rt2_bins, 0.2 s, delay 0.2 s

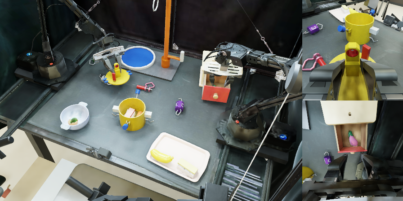R 129 -326 126, 25 3 -97, 18 -98 2, 41. L 53 132 102, -59 -71 -39, -77 64 0, 24. Camera -772 -386 948, 62 26 -74, 39 -92 0

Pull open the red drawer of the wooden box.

0 137 131 126 125 140 131 84 128 128 128 128 128 128 255
